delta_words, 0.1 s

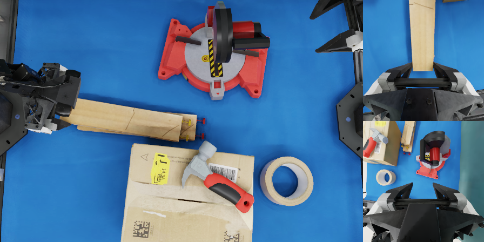R 266 549 301, -47 88 -4, -7 1 100, 63. L -261 745 201, 32 94 -7, -17 -1 -98, 60. Camera 784, 1 97 23, 100 -1 0

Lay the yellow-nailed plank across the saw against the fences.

R tipaway 0 L right 3 up 22 away 1 tipaway 0 close 15
